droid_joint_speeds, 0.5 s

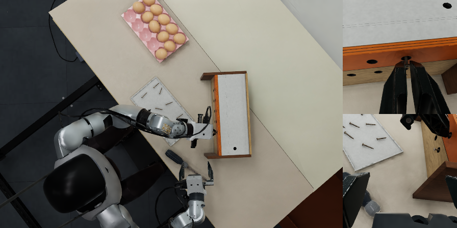R joints -7 -48 -10 -16 23 23 56, 282 -163 113, 50 71 -49, 85 -50 16, 82. L joints -69 7 -37 24 -52 51 19, 396 -103 106, 65 -52 -55, -62 -79 1, 6. Camera 288 -3 1221, 2 3 -100, 83 -56 0

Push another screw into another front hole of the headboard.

[0.00, 0.00, 0.00, 0.00, 0.00, 0.00, 0.00, 0.00, 0.03, 0.00, 0.02, -0.07, -0.02, 0.04, 0.07, 0.70]
